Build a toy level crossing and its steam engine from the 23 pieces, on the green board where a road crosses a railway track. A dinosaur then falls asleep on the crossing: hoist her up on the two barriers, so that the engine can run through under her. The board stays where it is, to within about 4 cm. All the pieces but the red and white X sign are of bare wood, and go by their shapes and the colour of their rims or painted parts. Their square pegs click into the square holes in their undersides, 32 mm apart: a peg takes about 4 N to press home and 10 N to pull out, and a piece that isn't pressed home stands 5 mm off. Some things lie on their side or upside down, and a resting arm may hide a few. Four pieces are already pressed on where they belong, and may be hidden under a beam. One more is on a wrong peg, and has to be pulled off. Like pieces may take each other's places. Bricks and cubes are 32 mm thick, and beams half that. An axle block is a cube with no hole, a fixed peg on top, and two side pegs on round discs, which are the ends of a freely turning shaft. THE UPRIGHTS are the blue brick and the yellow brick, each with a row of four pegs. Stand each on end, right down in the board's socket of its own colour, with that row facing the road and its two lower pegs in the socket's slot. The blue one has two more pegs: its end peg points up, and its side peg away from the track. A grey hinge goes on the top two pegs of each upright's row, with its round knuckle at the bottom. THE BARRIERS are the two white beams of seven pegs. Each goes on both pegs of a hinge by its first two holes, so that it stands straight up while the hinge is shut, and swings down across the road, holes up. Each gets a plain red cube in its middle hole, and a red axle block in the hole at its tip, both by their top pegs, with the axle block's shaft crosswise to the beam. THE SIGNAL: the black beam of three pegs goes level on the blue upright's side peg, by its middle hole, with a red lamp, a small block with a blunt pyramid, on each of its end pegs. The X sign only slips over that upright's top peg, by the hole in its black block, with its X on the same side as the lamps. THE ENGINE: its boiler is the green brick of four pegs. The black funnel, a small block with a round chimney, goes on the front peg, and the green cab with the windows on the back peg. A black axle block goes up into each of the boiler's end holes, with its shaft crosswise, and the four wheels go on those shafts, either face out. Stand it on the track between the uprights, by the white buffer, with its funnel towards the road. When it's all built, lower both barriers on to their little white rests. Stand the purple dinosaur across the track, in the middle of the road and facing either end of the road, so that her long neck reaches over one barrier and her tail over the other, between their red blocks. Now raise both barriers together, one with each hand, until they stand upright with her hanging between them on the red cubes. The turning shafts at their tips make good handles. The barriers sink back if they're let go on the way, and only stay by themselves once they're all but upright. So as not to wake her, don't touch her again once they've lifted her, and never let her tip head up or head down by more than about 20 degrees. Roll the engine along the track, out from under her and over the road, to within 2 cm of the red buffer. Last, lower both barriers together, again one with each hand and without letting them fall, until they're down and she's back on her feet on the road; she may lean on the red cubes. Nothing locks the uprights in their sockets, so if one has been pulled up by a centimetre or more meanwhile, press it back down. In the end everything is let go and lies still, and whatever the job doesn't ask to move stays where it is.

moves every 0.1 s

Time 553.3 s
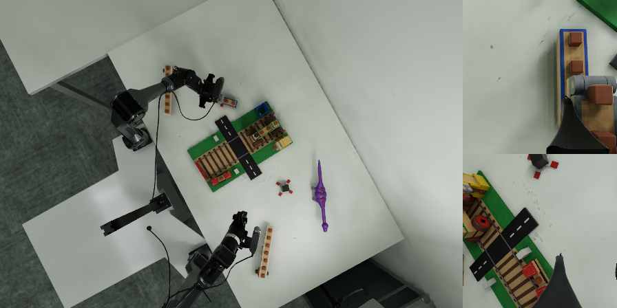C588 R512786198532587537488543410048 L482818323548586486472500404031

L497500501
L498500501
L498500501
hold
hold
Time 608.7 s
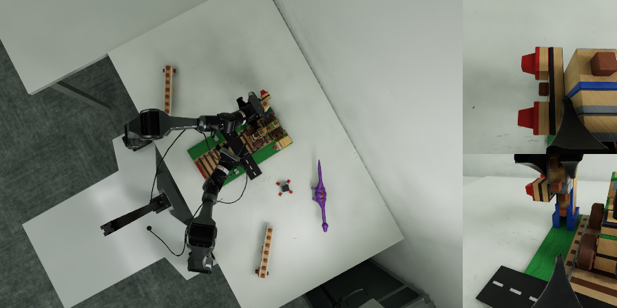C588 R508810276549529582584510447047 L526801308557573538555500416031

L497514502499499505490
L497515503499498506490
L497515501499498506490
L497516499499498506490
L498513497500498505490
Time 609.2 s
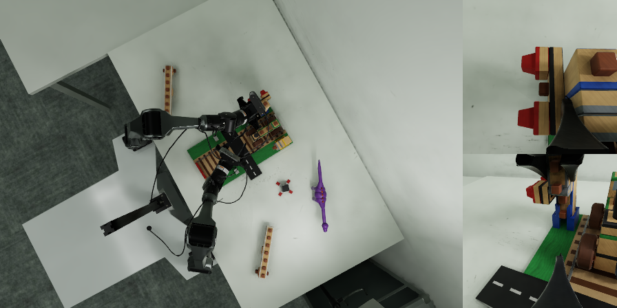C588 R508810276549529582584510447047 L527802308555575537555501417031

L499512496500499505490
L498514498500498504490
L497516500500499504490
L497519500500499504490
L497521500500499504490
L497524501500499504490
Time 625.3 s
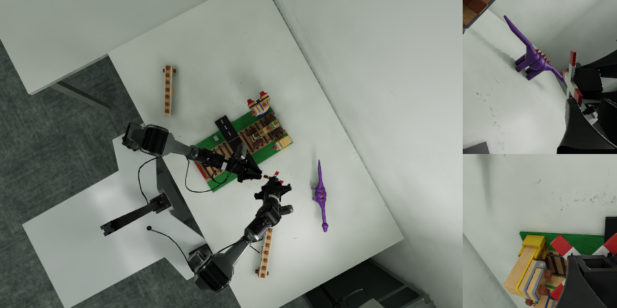C588 R542799232519587545411535470028 L529796240595510470489421439023

L512505495500500503500
L510504496500500503500
L509504497
L509504497
L506504497
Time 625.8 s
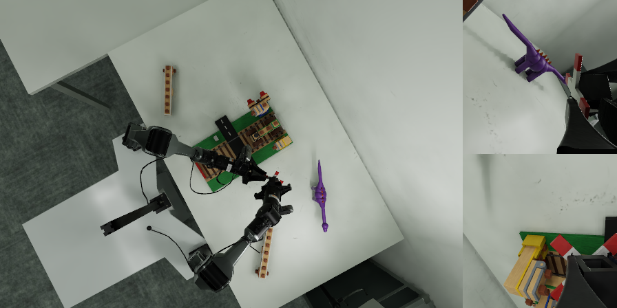C588 R542799232519587545411535470028 L533797238595511470490422439023

L506504497
L506504497
L506503498
L503503499
L501503500
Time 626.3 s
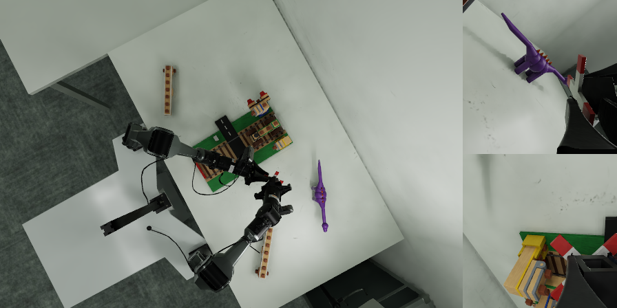C588 R542799232519587545411535470028 L535797237595511470490422439023

L500503500
L500503500
L500503500499500502495
L500502500499500502495
L500501500499500501490
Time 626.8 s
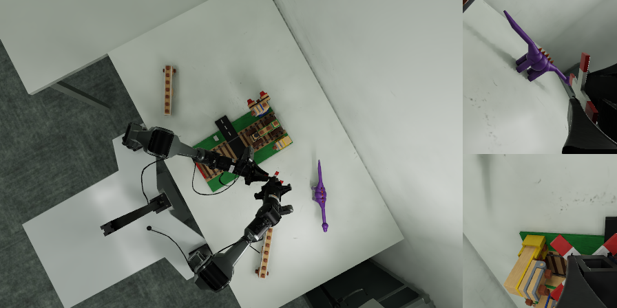C588 R542799232519587545411535470028 L535798237595513470492421439017

L500500500500500500491
L500499500500500500493
L500499500500500500495
hold
hold
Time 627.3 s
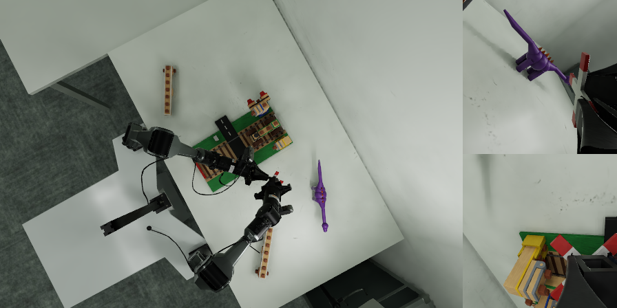C588 R542799232519587545411535470028 L535798237595513470492421440004

hold
hold
L500500501500500500496
hold
hold
L500500500500500500505
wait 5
R501500500500500500519
R501500500500500500519
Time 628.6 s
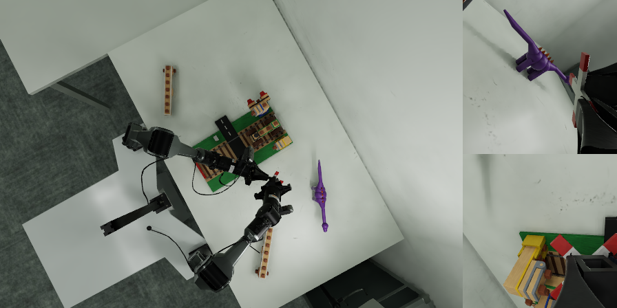C588 R542799232519587545411535470037 L535798237595513470492421439004

R500500500500500500516
hold
hold
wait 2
R498490494
R496479487
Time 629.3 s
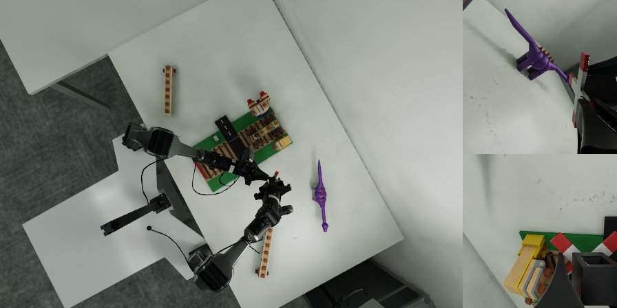C588 R542797232519587545411535470045 L535798237595513470492421440004

R495469480499501500500
R495465475499502501500
R498474480
R503488472497505502500
R508498464495508504500
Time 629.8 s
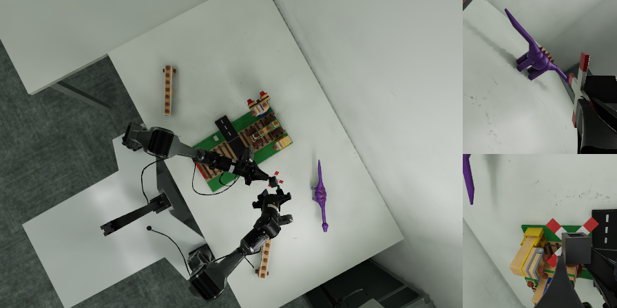C588 R540786224518588545410533471045 L535798237595513470492421440004

R510502461494509504500
R509508457493511505510
R508513455493511506510
R509516453493512507505
R506513465495509506500
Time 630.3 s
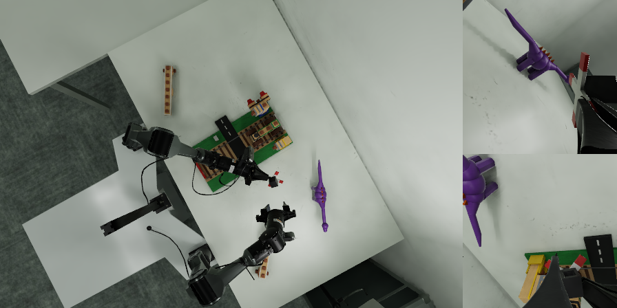C588 R544789208518592536405525482055 L535798237595513470492421440004

R504514465495509506500 L496493503501501500500
R502516462494510506500 L492487505
R502519456494512507500 L488482507502501501500
R501515466495509506500 L490485506
R500516466495509507500 L493486513505500504500
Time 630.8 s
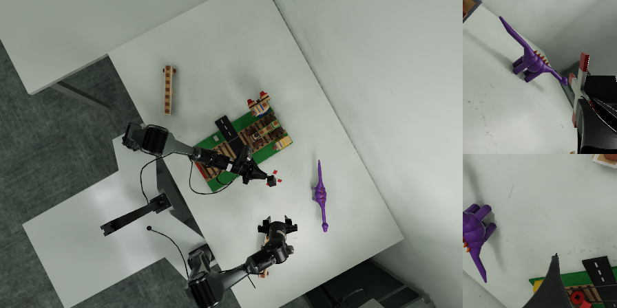C588 R545794195515594530402518493055 L533793239594513470491422438004

R498519463495510507500 L496486520509499507500
R496523457494512509500 L496483526512498509500
R496518467495509507500 L497487519509498507500
R495519469495509507500 L500489521510498506500
R493524467495510507500 L503490524511497506500
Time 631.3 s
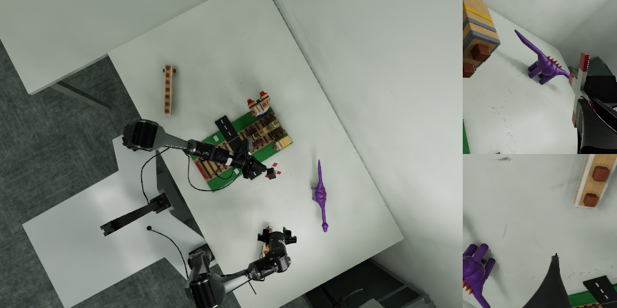C588 R544800183510597523400509504055 L532789247593526474500430429004

R491529462495512509500 L504490530513496508500
R490531469496510508500 L504488537515494509500
R491530477497508506500 L503488542516493510500
R494526486497505504500 L502491536513494508500
R498517491498503503500 L500491537512494509500
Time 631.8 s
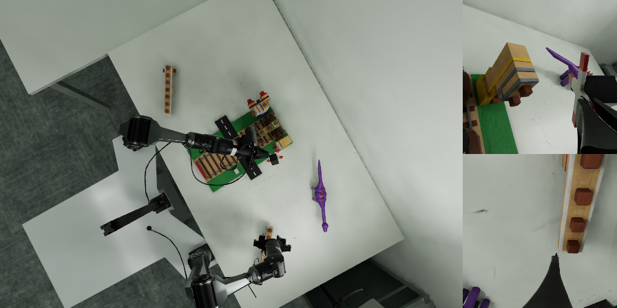C588 R539810174503598519401500514055 L534786261591540487512445417004

R500510494498502502500 L499491540512493509500
R501507495 L499491537510493509500
R501506495 L497490539511493509500
R501506495 L495490541512493510500
R501506495 L494491538510493509500
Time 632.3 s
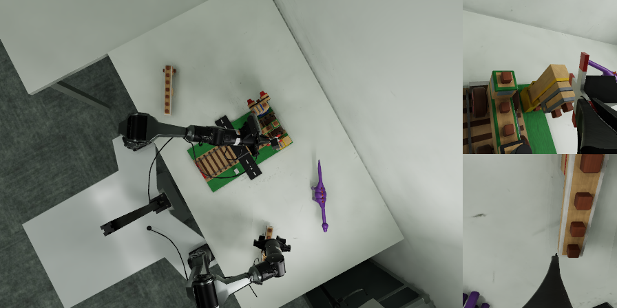C588 R539811173502598519401499514055 L534784276585552501525461412004

R501505496 L492491541511492510500
R500503498 L490491543511492511500
R500502499 L490491541511492510500
L488491542510492511500
L486492543510491511500
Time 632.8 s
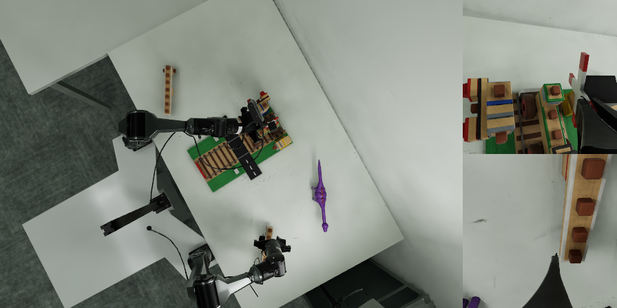C588 R539812173502598518401499515055 L531781291577562517538477411004

L486493542509491511500
L485496540509491511500
L486498535508492510500
L487501531506493509500
L489502526505494508500
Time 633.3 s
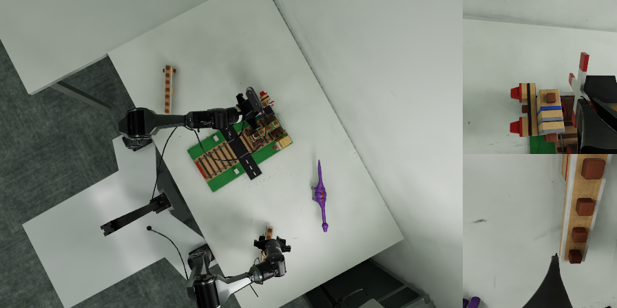C588 R539812173502598518401499515055 L527778305568567530548490413004

L491502522504494507500
L493502515503496506500
L495504512502496505500
L496505511502497504500
L496506511502497504500
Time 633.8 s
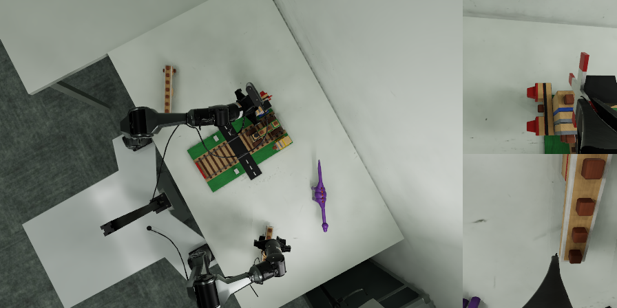C588 R539812173502598518401499515055 L525779310563569535552495415004

L496507512502496504500
L496507512502496504500
L496507512501496504500
L496505510501497504500
L496502507500497503500
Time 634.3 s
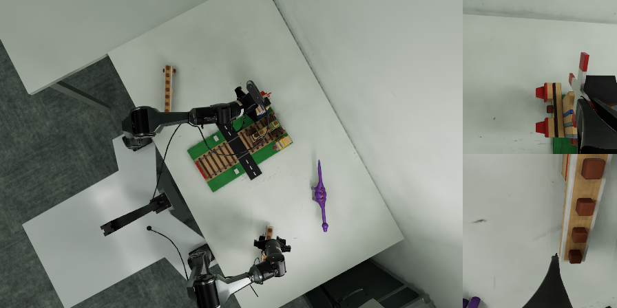C588 R539812173502598518401499515055 L525781313560571537554499416004

L496501505500498502500
L497501503
L497502503
L497502503
L497501503
L498501502
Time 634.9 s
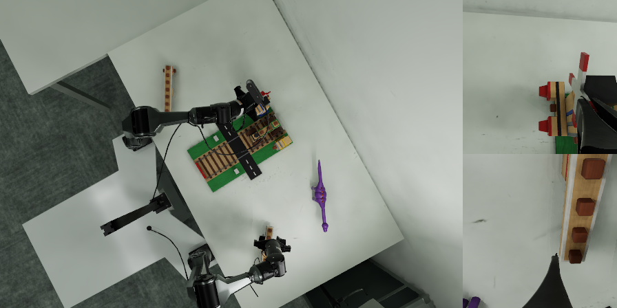C588 R539812173502598518401499515055 L524781313559571538555500416004

hold
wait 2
L502505499
L502508499
L502508499
L503509497
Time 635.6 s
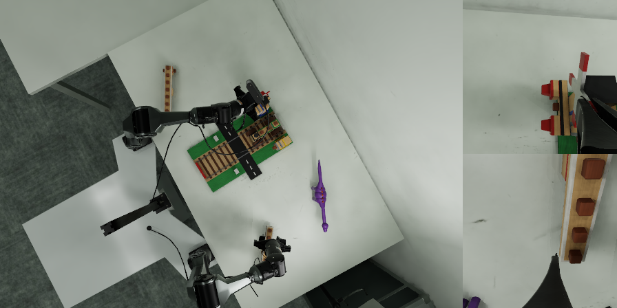C588 R539812173502598518401499515055 L524782314557572539555500417004

L504510496
L504509495
L504509496
L504509496
L503507496
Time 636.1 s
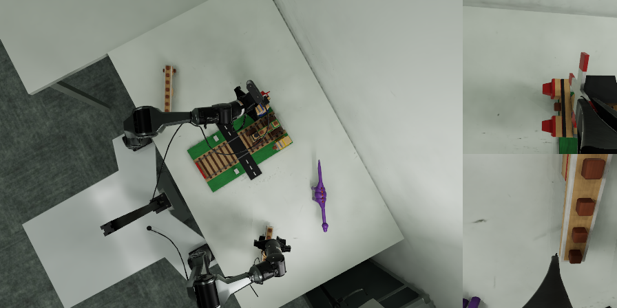C588 R539812173502598518401499515055 L524785314557572539556501417004

L503505496
L503503496
L503502496
L502502496
L502502496
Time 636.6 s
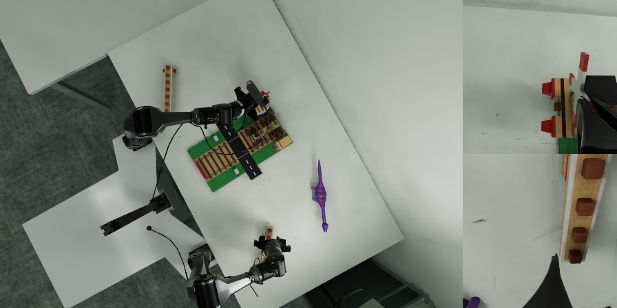C588 R539812173502598518401499515055 L524786314557572539556500417004

L502501496
L502500497
L501499498
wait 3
L500500500
L501500499
hold
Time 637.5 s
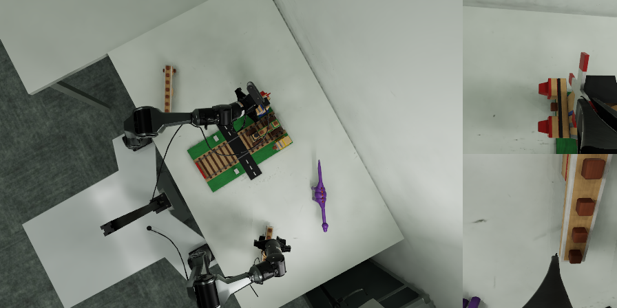C588 R539812173502598518401499515055 L525786313558572538555500417004

hold
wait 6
L500501500
L500502500
L500503500
L500505500
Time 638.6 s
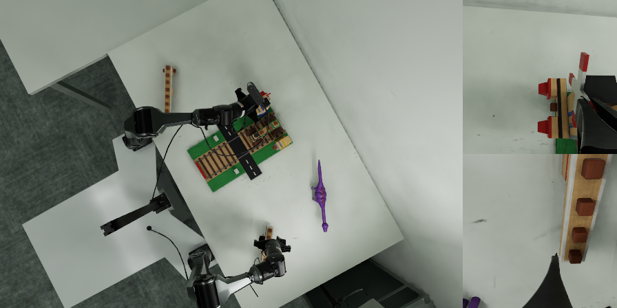C588 R539812173502598518401499515055 L525787313558571539556500417004

L500506499
L500507499
L500508499
L500509499
L500510499
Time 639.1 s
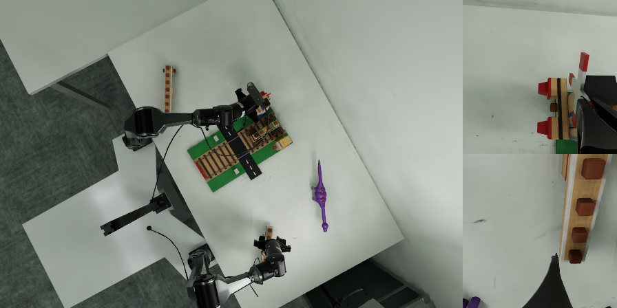C588 R539812173502598518401499515055 L525788313558571539556500417004

L500511499
L499510499
L499510499
L499510499
L499510499
L499509499
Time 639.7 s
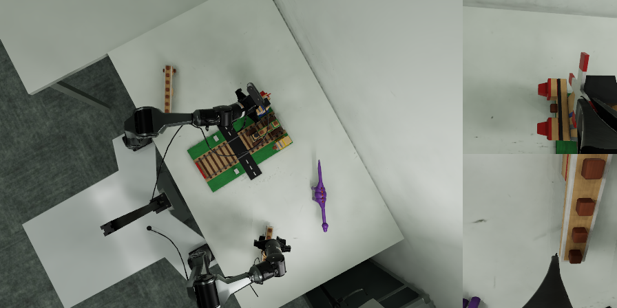C588 R539812173502598518401499515055 L526788313559570539556500417004

L499510499
L499509499
L499508499
L499508499
L499508499
L499508499
L499508499
L499508499
L499508499
L499508499
L499508499
L499508499
L498506499
L497505499
L497504498
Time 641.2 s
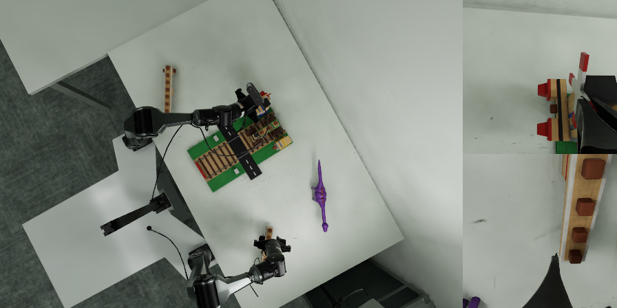C588 R539812173502598518401499515055 L526788313560570539555499417004

L497503498
L497504499
L498506499
L498507499
L498508499
L498507499
L498507499
L498507499
L498507499
L498507499
L498507499
L498507499
L498507499
L498507499
L498507499
L498507499
L498507499
L498507499
L497502500
L496497502
L496493502
L496489502
L497490501
L498491501
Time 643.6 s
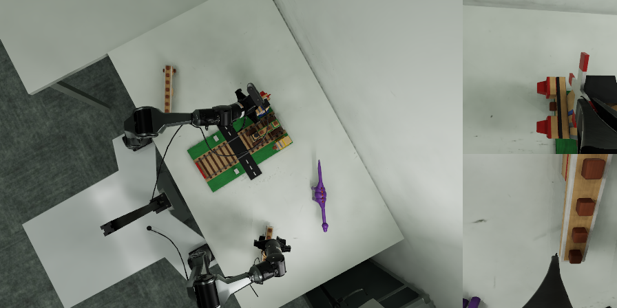C588 R539812173502598518401499515055 L525789313559572538554500416004

L499491501
L498490502
L498488502
L498488502
L498488502
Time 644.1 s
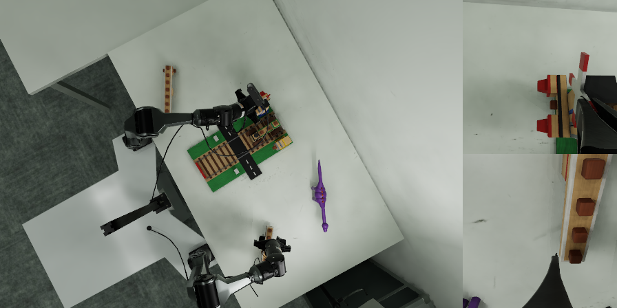C588 R539812173502598518401499515055 L525789313558572538555500416004

L499488502
L499490502
L499492501
L500494500
L500494500
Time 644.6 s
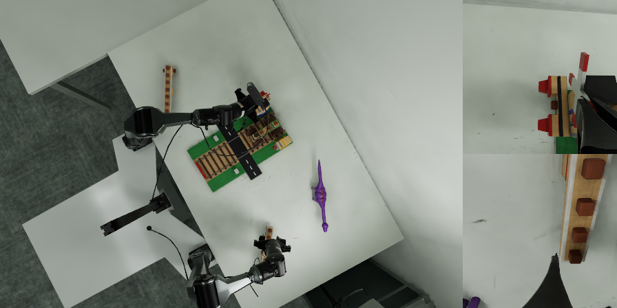C588 R539812173502598518401499515055 L525787313558572538555500417004

L500496500
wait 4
L500501499
L500502498
L501503498
L501503498
L501504499
L501504499
L501505499
L501505499
L501505499
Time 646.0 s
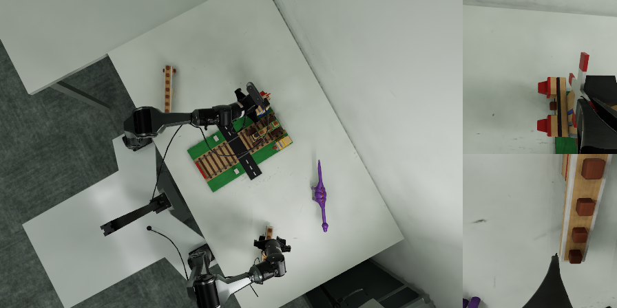C588 R539812173502598518401499515055 L525787313558572539556500417004

L501506499
L501507499
L501507499
L502506499
L502506500
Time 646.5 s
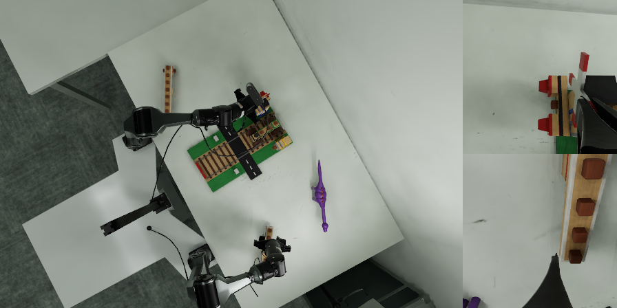C588 R539812173502598518401499515055 L524788313558572539556500417004

L502507500
L502508501
L502509501
L501510501
L501509501
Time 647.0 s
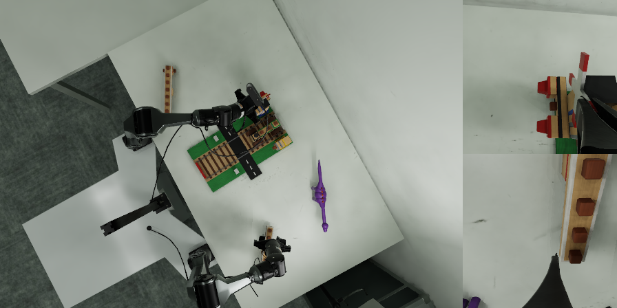C588 R539812173502598518401499515055 L525789313559571539555500417004

L501509501
L501507501
L501507501
L501507501
L501507501
L501506501
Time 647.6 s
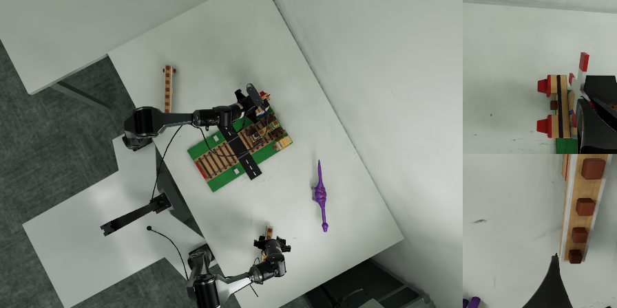C588 R539812173502598518401499515055 L525790313558571538555500417004

L501503500
hold
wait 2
R501510501499500500500 L500501500500500500519
R502519502497501500500 L500501500500500500519
R503525503496501500500 L500500500500500500512
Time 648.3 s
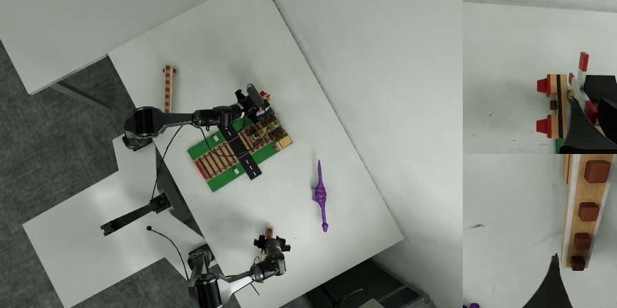C588 R540815173501599516401499516055 L525791313559571538555500416021

R503525503496501499500
R503521503 L492492495
R502518503 L485484490
R502514503 L474476495499498502500
R501512503 L467468500498495502500
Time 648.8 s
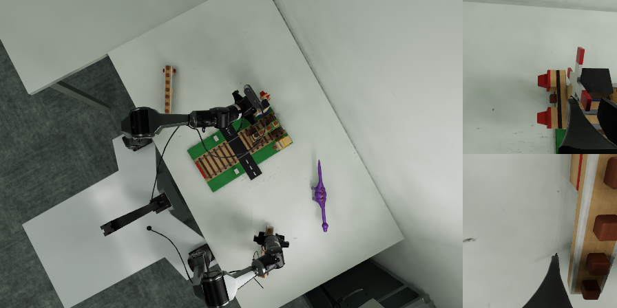C588 R540823173502599513402500517055 L521787311558572539556500417022

R501507503 L473476503498496502500
R501504502 L470488509497494504500
R501501502 L465497517495492505500
L459500523494489506500
L456501523493488506534
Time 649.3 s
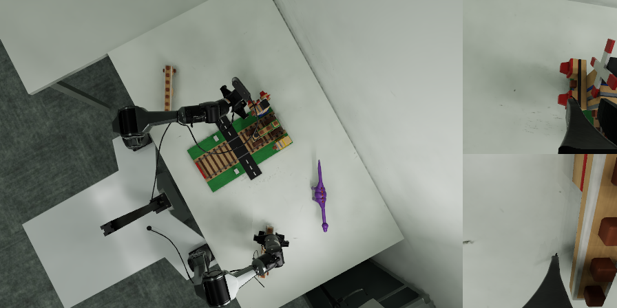C588 R540825174502599513401500517055 L510783316551576540564498423028

L455502521493488506534
L455504520493488506520
R500500501500499500460 L454505517492488506500
R500500500500499500460 L454506515492488506500
R500500500500499500460 L454507513492489506500
